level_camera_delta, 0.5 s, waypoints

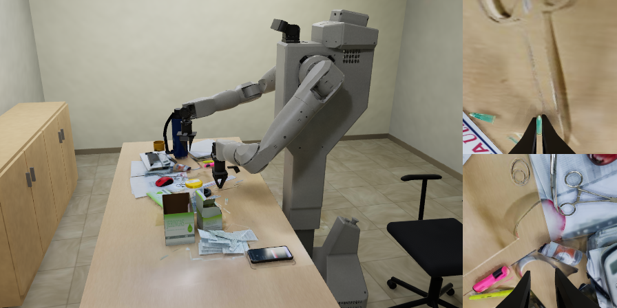R -241 745 2126, 0 100 0, -100 0 4, 22. L -60 892 1954, 0 100 0, 24 0 -97, 5. Camera 904, 0 34 94, 100 0 0

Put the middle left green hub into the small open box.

R500500500500500500501 L501451488500500500495
